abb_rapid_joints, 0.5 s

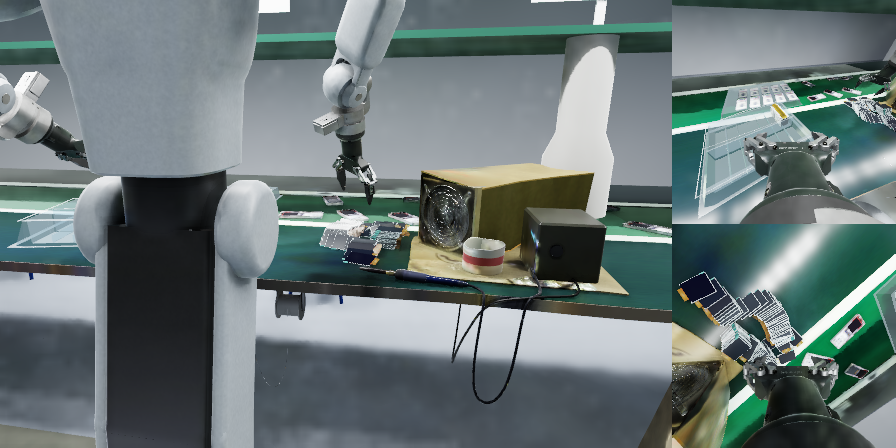R joints -131 -75 53 98 25 -15 -22, 537 -189 94, 35 -4 -93, 64 74 21, 102. L joints 128 -72 -74 -137 -29 30 30, 306 337 184, 80 -22 -55, -26 -97 1, 102. Camera -615 -354 323, 95 18 -25, 19 -98 0
T_ROB_R: MoveAbsJ [-131.0,-74.7,52.8,98.1,24.8,-15.1,-21.9], vmax, fine, tool0;
T_ROB_R: g_MoveTo 101.8;
T_ROB_L: MoveAbsJ [128.2,-72.3,-73.7,-136.6,-28.9,29.7,30.1], vmax, fine, tool0;
T_ROB_L: g_MoveTo 101.8;

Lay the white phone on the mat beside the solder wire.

T_ROB_R: MoveAbsJ [-136.6,-79.4,47.5,84.3,-10.2,1.8,-11.9], vmax, fine, tool0;
